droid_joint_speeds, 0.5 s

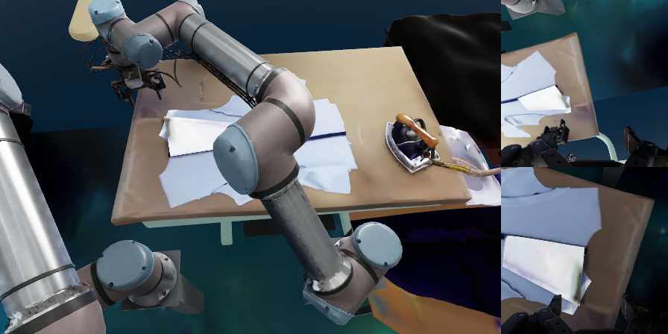R joints 130 -47 47 -89 -90 26, 509 302 226, 0 1 -100, -26 96 1, 81. L joints 116 -121 104 -96 -109 38, 294 499 463, 48 -13 -87, 26 97 0, 88. Camera -177 8 958, 49 -2 -87, -7 -100 -1

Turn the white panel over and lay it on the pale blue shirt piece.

done
